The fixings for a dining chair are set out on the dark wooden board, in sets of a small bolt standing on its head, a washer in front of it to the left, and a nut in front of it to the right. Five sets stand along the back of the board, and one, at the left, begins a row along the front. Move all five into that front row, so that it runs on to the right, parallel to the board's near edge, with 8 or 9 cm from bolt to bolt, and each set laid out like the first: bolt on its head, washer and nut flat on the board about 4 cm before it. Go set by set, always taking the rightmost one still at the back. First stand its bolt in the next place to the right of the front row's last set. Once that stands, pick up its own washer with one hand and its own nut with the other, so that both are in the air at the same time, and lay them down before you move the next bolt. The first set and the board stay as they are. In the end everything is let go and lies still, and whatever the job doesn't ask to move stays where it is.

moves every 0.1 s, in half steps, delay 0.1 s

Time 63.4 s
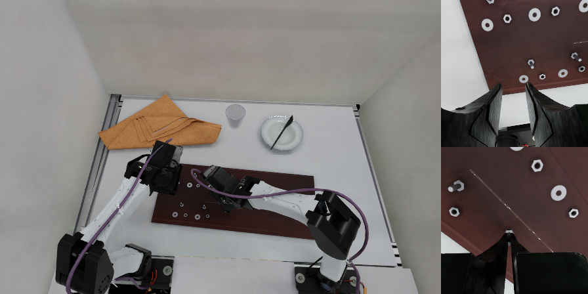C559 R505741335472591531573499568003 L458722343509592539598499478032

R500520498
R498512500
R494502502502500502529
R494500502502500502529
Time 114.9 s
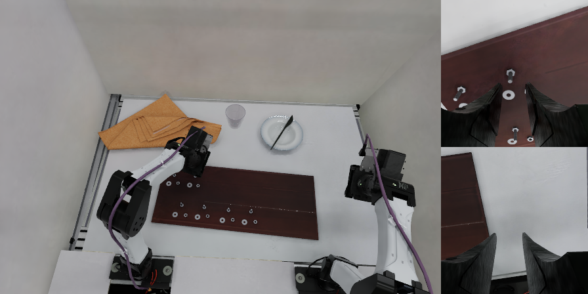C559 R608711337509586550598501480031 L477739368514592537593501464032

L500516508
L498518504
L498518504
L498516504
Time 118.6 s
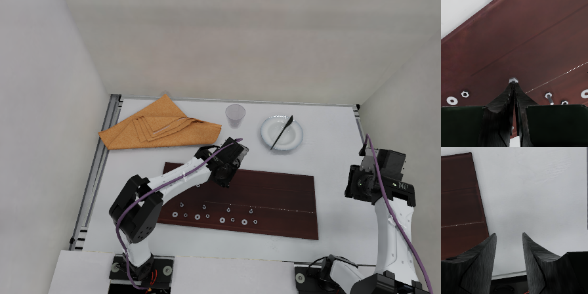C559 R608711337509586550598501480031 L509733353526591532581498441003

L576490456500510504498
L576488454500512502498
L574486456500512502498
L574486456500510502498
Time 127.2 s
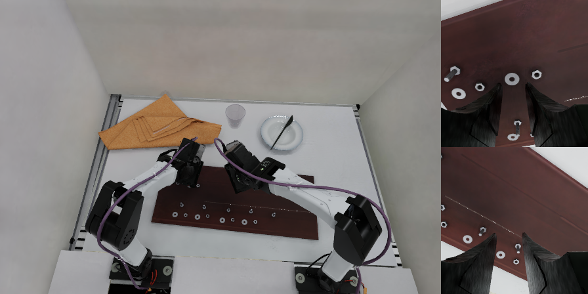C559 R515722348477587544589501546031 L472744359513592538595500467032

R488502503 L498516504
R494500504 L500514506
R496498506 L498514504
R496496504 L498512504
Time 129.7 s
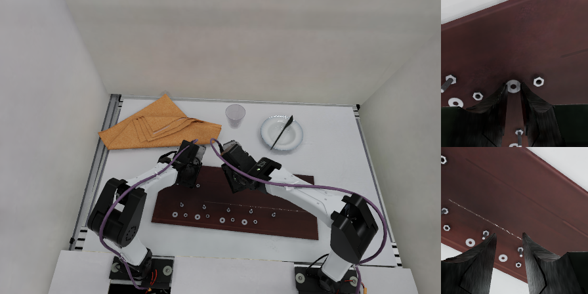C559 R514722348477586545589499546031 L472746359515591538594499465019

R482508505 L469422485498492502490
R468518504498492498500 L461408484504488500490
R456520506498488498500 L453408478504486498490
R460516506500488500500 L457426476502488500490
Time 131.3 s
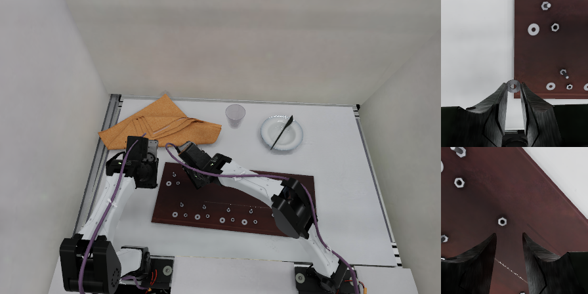C559 R479738358468586540577499564031 L439722347501592540600500497019

R484530497496488498500 L479456477
R488528495496490500500 L487456481502498498490
R490522496498490500500 L491456482
R492522496498492502500 L491458482502498498490
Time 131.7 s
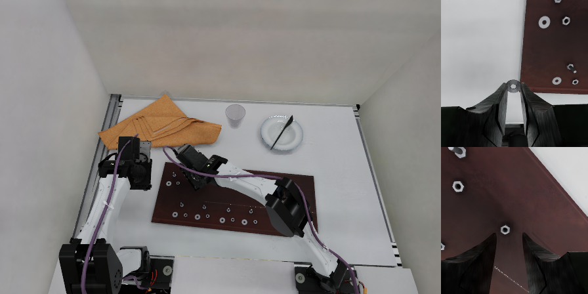C559 R478742358468586539576499565031 L435721345501592539600500500019

R494522494498492500500 L493458484
R498528492498492500500 L499460486
R502534490496492498500 L501464488
R503536488496492496500 L503464488
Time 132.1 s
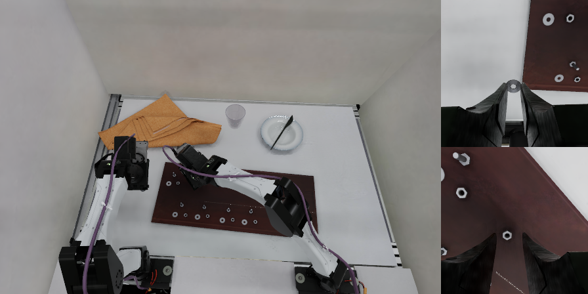C559 R476742359466585540576500565031 L434720344500592538600499500019

R507540486494492494500 L504464490
R509538484494492494500 L504464490
R511536483494492494500 L504464492
R513532483494494494500 L504470492
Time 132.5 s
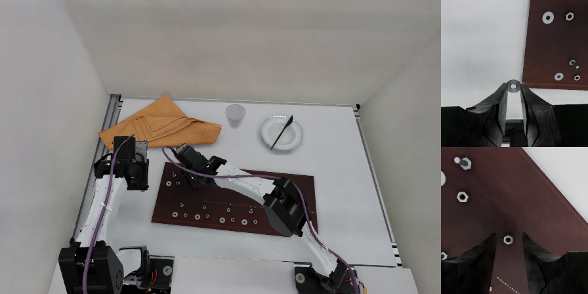C559 R476744359465585540576500565031 L434718344501592539600499500019

R511530483494494494500 L504484492
R511526483494494494500 L502498492
R511526483494494494500 L502504496
R511524485494494494500
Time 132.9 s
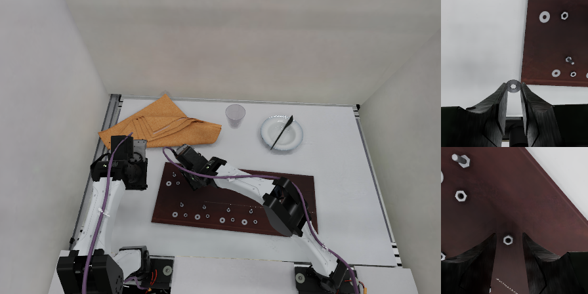C559 R476746359466585539575500566031 L434715342501592540600499500019

R506516490496494496500 L500502504
R502508496 L500502504
R502504498 L500502504
R502504500 L500502504
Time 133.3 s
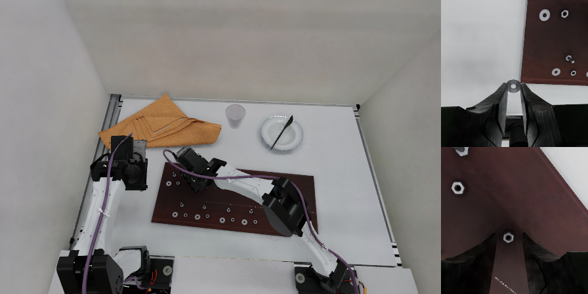C559 R477747357466586537573500568031 L434715342501592540600499500019

R502504500 L500502504
L500502504
hold
hold
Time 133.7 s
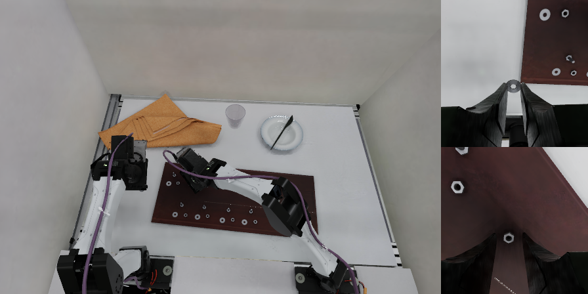C559 R477748357466587537573500568031 L434715342501592539600499500019

hold
R502502500
R502504500
R502504500
R502506500
R502506500500502500474
R502504500500502500474
R502504500500502500482
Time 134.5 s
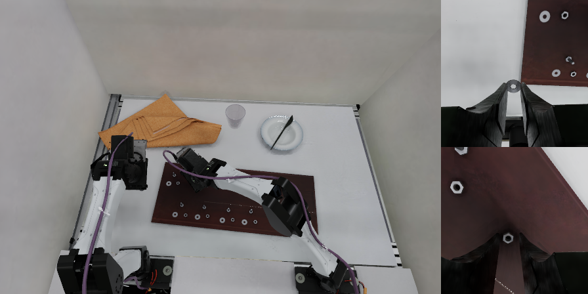C559 R477748357466586537573499568011 L434715343501592540600499500019

R502504500500502500495
R502504500500502500495
R502504500500502500495
R502504498
R502504500
R502486500 L512502497
R502466498 L522502495500504500490
R502436498 L538502492500508500490
R502406498 L548504490500510502490
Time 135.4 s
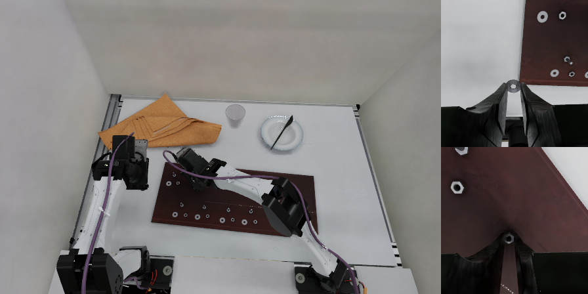C559 R477748357467587537573499568011 L437715343503592540600498498019

R498398500 L539504488500506502490
R502408500502502504490 L541506486500506502490
R518436491 L543508482500506502490
R539450480502506504490 L553510481500508504490
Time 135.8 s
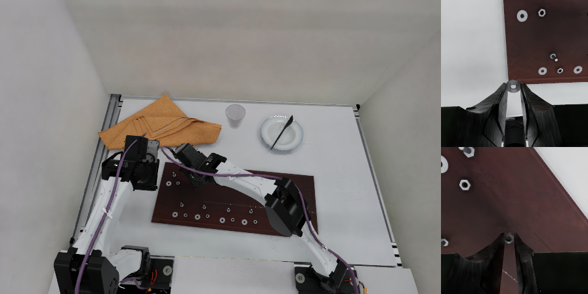C559 R478742357469588535573499568011 L445715342506591540600498490019

R553446473504506506490 L559510479500510502490
R561434473509508512490 L557512479500508502490
R557422483513510517490 L553512481500506504490
R557424487515512519490 L553514481500506504490
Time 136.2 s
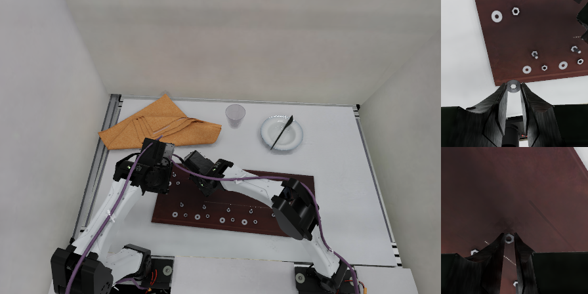C559 R490743348474591532573498568011 L456715340510591540598497480019

R557432487515512517490 L553514483500508504490
R562442489513512515490 L553516485498506504490
R568448491513514513490 L553516487498508504490
R572450493513516513490 L555514487500508504490
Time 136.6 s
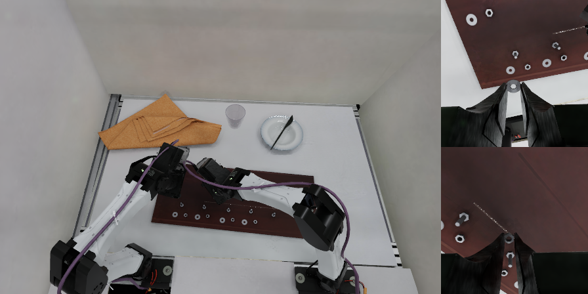C559 R501741341473590533575499566011 L466717337513592538596498472019

R574452492513516513490 L556508491502508504490
R572452493515516513490 L558504495504508504490
R572456493515514511490 L558502497504506504490
R572458493513514511490 L562496501506508502490
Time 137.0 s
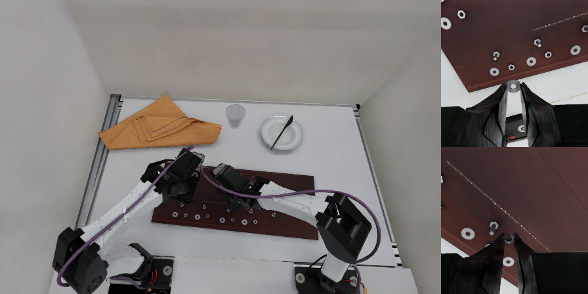C559 R514740335473590534577499563011 L476719334515593535593499464019

R574462490512514509490 L562494501506508500490
R576464488510514510490 L562492501506508500490
R577468486510514510490 L564494501506508500490
R577470484510514508490 L564496501506508500490
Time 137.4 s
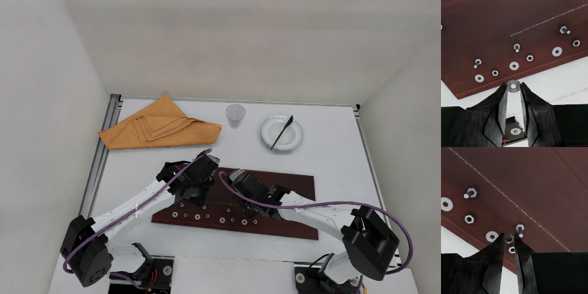C559 R527738329473589537580499560011 L486720333518592534590499457019

R577472482510514508490 L564496499506510500490
R575474480508512506490 L564496499506510500490
R581480478508512504490 L564494499506510500490
R581488476506512502490 L564494501508510500490
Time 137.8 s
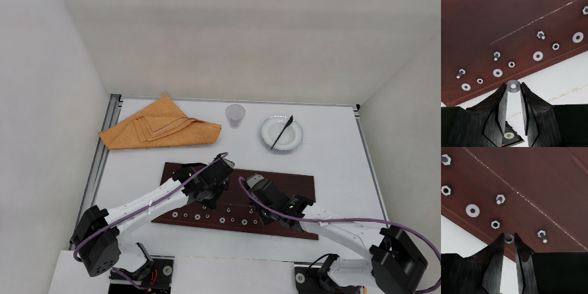C559 R538737325473587540583500556011 L496721331520592532586498450019

R579498474504510500490 L560494501508508500490
R561498481502506500490 L544496502506506500490
R544508490 L534494504506504502490
R530516493 L524494505
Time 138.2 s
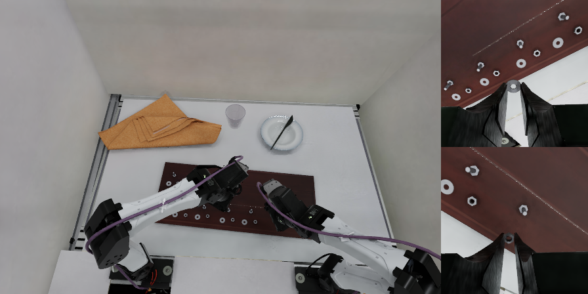C559 R549738321475587543586500551011 L504721330523592531583498445019

R522522495 L522492505506502502490
R512512501 L516494503
R501502512508500506490 L508494506
R495496516510502508490 L504494506
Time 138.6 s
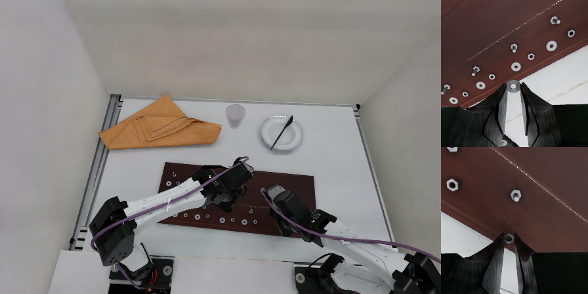C559 R553744318477589540586499552011 L507721330523592531582499443019

R493498518508502508490 L502492506
R493500516508502506490 L502492506
R493494518508502506490 L502492506
R495498516506502504490 L502494506
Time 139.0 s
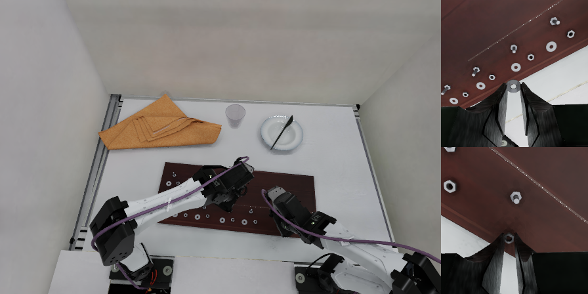C559 R552746318476588541586500552011 L507721330523592532582499443019

R495500514506500504490 L500498504
R497498514506500504490
R497496512504502504490
R497490514506502504490
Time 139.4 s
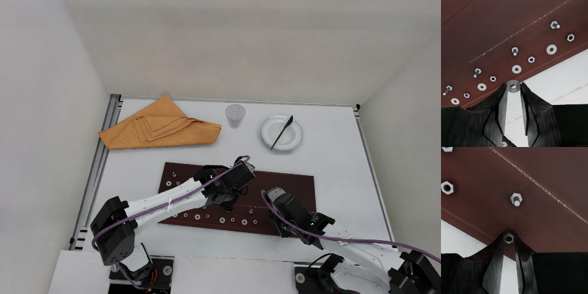C559 R552747318475588541586500552011 L507720331522591534583501444019

R497488514506502504490
R497488514
R497488514
R497488512
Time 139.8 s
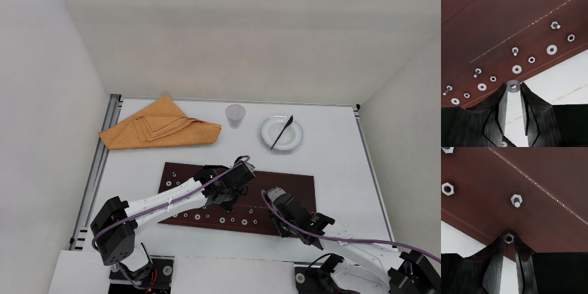C559 R552747318475587542586500552011 L507720331522591534583501444019

R498490510
R496490508
R496490508
R496492506
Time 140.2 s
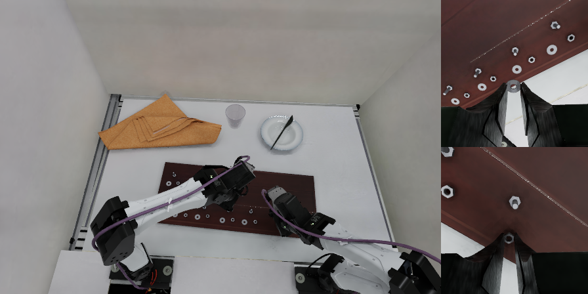C559 R552747319475587543586500551011 L507720331522591534583501444019

R498492506
R498494506
R498494506
R498496504
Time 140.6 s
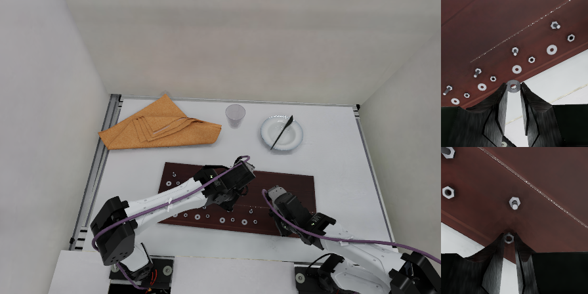C559 R552746319474587543586500551011 L507720331522591534583501444019

R498496504
R498496504
R498496504
hold
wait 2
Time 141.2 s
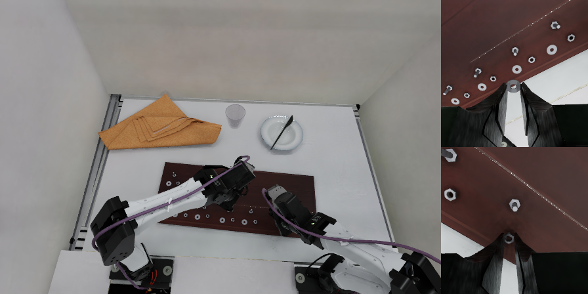C559 R552746320474586544586500551011 L507720331522591534583501444019

hold
R502506500
R504512500
R504512500498500498521
R504514496498500498521
R506514492496498498519
R506514492
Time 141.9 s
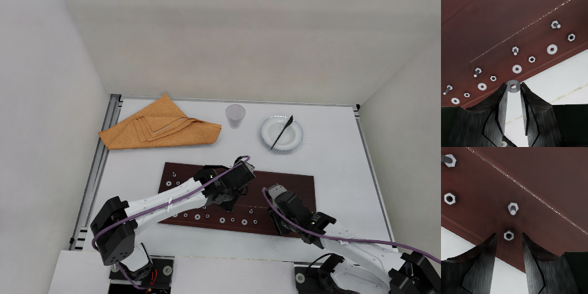C559 R551745321474585545586500551031 L507720331522591534583501444019

R506514490
R504514490
R503514488
R503498488
R503480488
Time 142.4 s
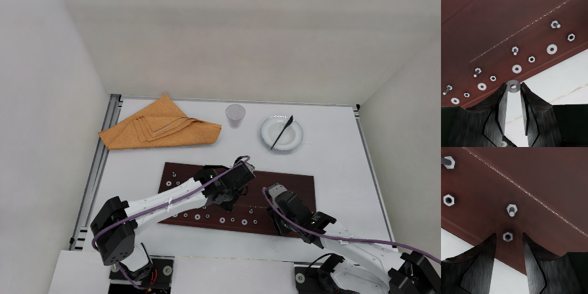C559 R552745321474585545586500551031 L507720331522591534583501444019

R518456491496504498500
R528430497498508500500
R546422508502516502500
R566432509502520500500
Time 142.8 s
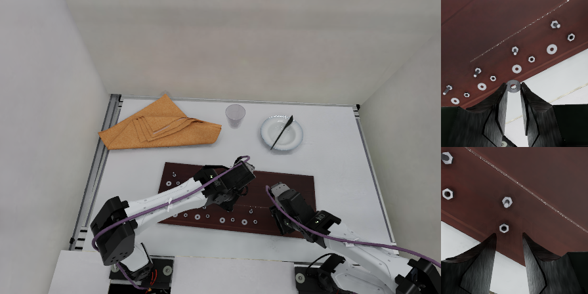C559 R555738322475585547588500547031 L507720331522591534583501444019

R582454502500524498500
R586464500498524496500
R582464502498522498500
R578462504500520500500
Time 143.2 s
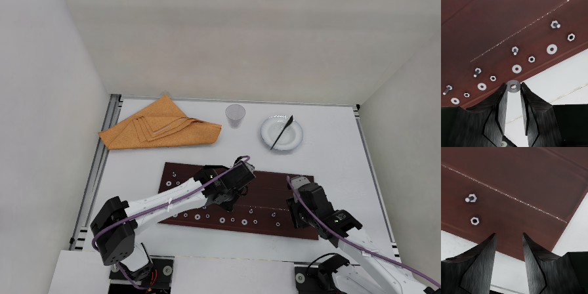C559 R569733325485584552595498531031 L507720331522591534583501444019

R576460506502520502500 L508504498500502500490
R574460506502518502500 L518506495500506500490
R572458509504518502500 L538512490500510500490
R571456511504518504500 L553516487500514498490
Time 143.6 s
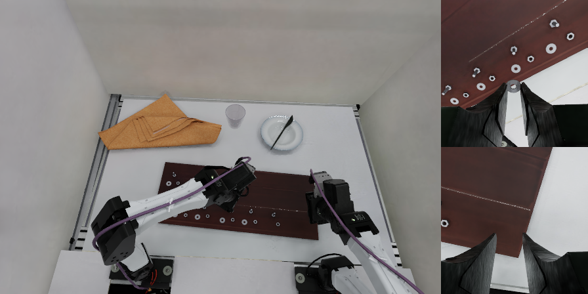C559 R583729327494583555599497515031 L509722330522592533582501442019

R569458513504516504500 L571518487502518496490
R569456513506516504500 L582520488502522494490
R567458515506516504500 L590520490504524494490
R567458517506516504500 L594518492504524492490
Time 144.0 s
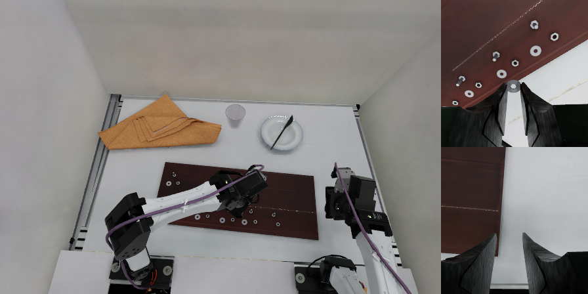C559 R597724329503582558600497499031 L518726326523593529576501435019

R567460517506516504500 L594518492506526492490
R567458519506518504500 L594518490506526492490
R567456521508518504500 L592520490506526492490
R569454525510518504500 L592520490504526492490
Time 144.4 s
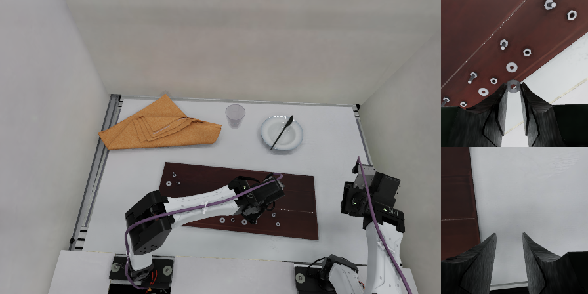C559 R610720331511581557599498485031 L531731323527593526567501426019

R569454525510520504500 L588526490504526494490
R565456525510518502500 L582526492504524494490
R549460524510512502500 L564520495504518494490
R541464524512510499500 L548522498504514494490
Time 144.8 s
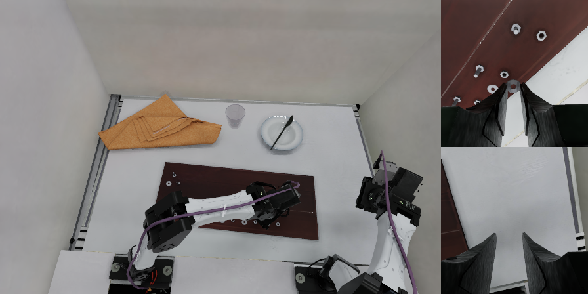C559 R621716333517581556596499472031 L541736320529593523559501419019

R535466522510508500500 L536520502504510492490
R533466522510508500500 L532520504504508492490
R529466523510506500500 L530520505504508492490
R525470519510506500500 L524520503504508494490
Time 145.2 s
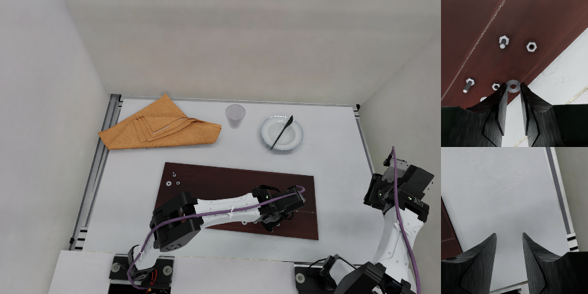C559 R626715334520580556595499467031 L544739320530593522557501418019

R521472517510506502500 L520520503504506494490
R519472517510506502500 L516520503504504494490
R517472517510504502500 L510522504502504496490
R511474518510502502500 L506526502
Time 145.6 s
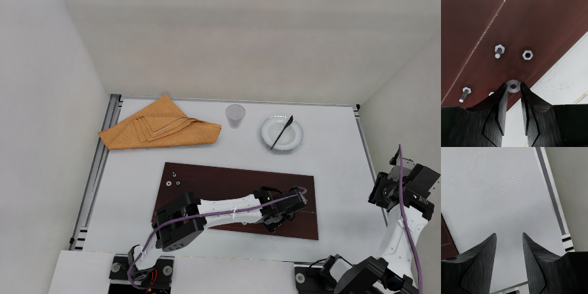C559 R629714335522580556593499465031 L547740320533592523556500417019

R505476516510502502500 L500532500
R503476516508500502500 L498530500
R501476514508500502500 L496526500
R501478514508500502500 L498520502
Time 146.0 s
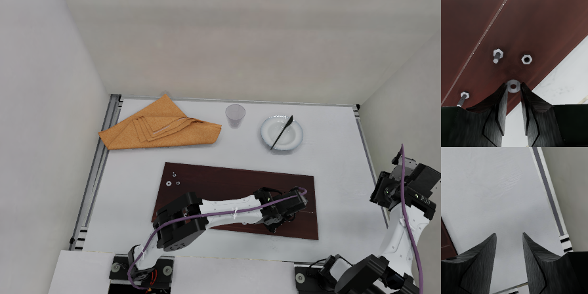C559 R630713335522580556593499464031 L547742320533592522556500417019

R499480512508500502500 L498518500
R498482510508500502500 L496518500
R498488508 L496518500
R498492504 L496514500
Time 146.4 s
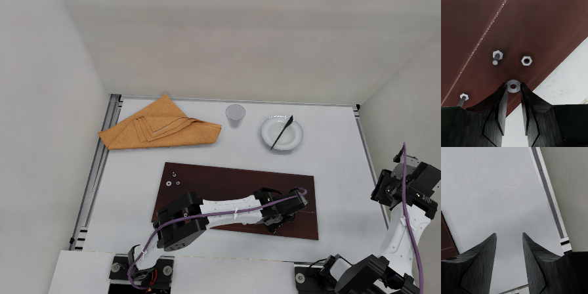C559 R630711336522578558593501464031 L547743320533592522555500417019

R500496502 L500508502
hold
hold
hold
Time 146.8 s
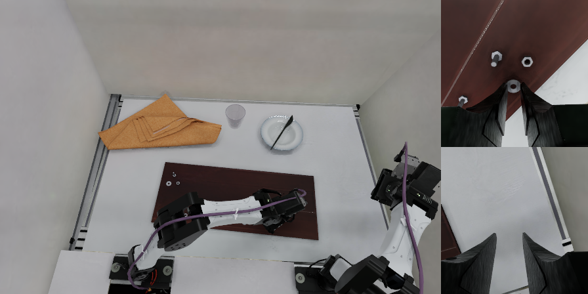C559 R630711337521578559593502464031 L547744320534592522554500416019

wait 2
L496508500
L496514498
L498514498500500500514
L500508500500500500514
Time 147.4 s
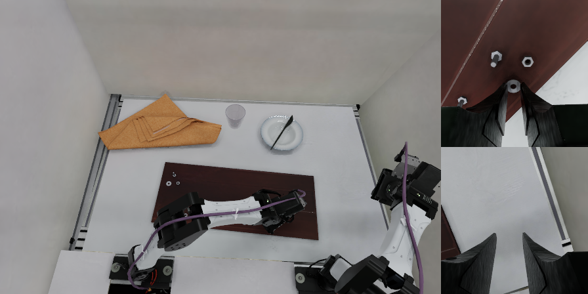C559 R630711337522578559593501464031 L546746320533592522554501416020

L504500502502500498512
L506498498
L506498498
L506498498
L506498498
L506482498
L506466498
L494438504500496498500
L482412509500494498500
L461406522502488496500
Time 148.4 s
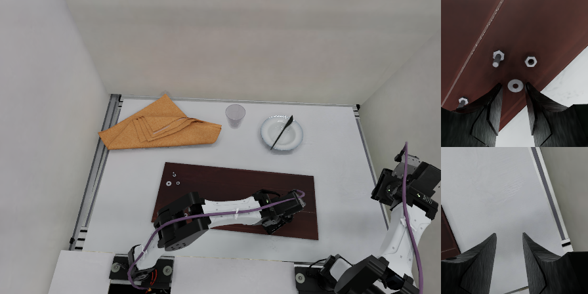C559 R630711337522577559593501464031 L545746320531592522554502416031

L442402535504482494500
L424416548506476492500
L404442553504472496500
L398468553502472500500
